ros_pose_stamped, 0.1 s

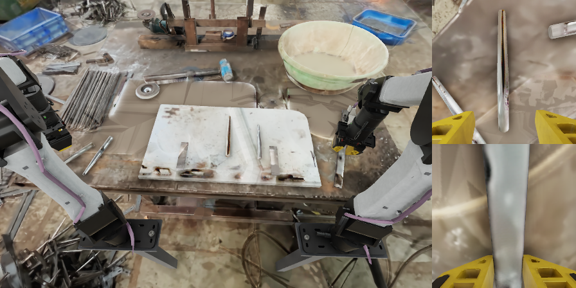R 271 -373 14, 0 0 -100, -36 -93 0, 22. L 244 518 83, -13 12 -98, 67 74 0, 47. Camera -124 8 607, 57 4 -82, 3 -100 -3
right_pose: {position: {x: 0.2711, y: -0.3730, z: 0.0141}, orientation: {x: -0.983, y: 0.183, z: 0.001, w: 0.001}}
right_gripper: {position: 0.0220}
left_pose: {position: {x: 0.2439, y: 0.5182, z: 0.0832}, orientation: {x: -0.356, y: -0.930, z: -0.032, w: 0.081}}
left_gripper: {position: 0.0473}

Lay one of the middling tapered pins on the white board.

right_pose: {position: {x: 0.2710, y: -0.3732, z: 0.0141}, orientation: {x: -0.983, y: 0.183, z: 0.002, w: 0.001}}
right_gripper: {position: 0.0000}
left_pose: {position: {x: 0.2441, y: 0.5173, z: 0.0781}, orientation: {x: -0.356, y: -0.930, z: -0.034, w: 0.079}}
left_gripper: {position: 0.0467}
